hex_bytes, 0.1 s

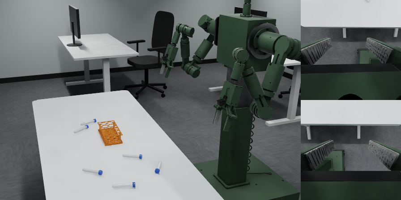R 89 675 2332, -30 95 -11, -33 0 94, 85. L 322 678 1486, -24 96 -11, -33 3 94, 85. Base. Camera 883, 0 34 94, 100 0 0

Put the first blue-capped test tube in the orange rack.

80080080080080080000080080080080080080000083D7F97FF
